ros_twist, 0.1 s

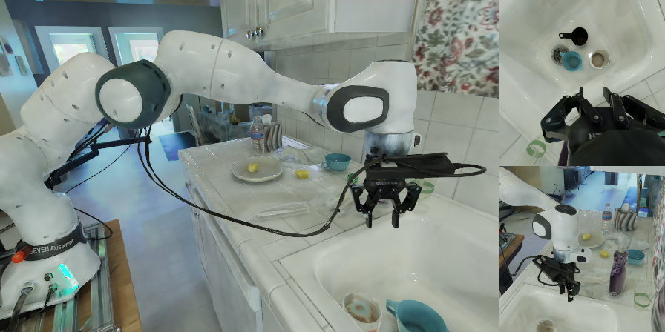R 657 -451 274, 0 -11 -99, -75 66 -7, 52. Camera 165 -692 630, 47 79 -39, 84 -53 -6

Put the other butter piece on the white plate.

twist: {linear: {x: 0.057, y: 0.131, z: 0.039}, angular: {x: 0.12, y: -0.06, z: -0.50}}
gripper: {position: 0.052}
